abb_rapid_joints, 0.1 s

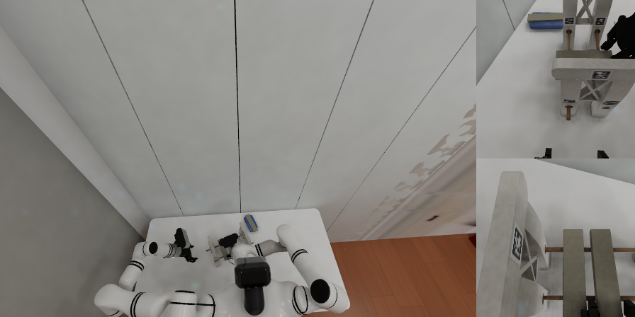R joints 81 118 -151 -83 42 78 88, 291 69 92, 36 12 -93, 34 -94 1, 37. L joints -11 -59 113 93 -102 -59 65, 297 288 146, 20 -36 -91, -94 -33 -8, 61. Camera -101 45 1355, 66 -3 -75, -8 -100 -2
T_ROB_R: MoveAbsJ [81.4,117.8,-151.0,-83.3,42.0,77.6,87.8], vmax, fine, tool0;
T_ROB_R: g_MoveTo 37.0;
T_ROB_L: MoveAbsJ [-11.0,-58.7,113.3,92.7,-102.1,-58.6,64.9], vmax, fine, tool0;
T_ROB_L: g_MoveTo 61.4;

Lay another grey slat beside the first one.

T_ROB_R: MoveAbsJ [81.5,117.8,-150.8,-83.4,42.0,77.9,87.9], vmax, fine, tool0;
T_ROB_R: g_MoveTo 44.3;
T_ROB_L: g_MoveTo 61.5;
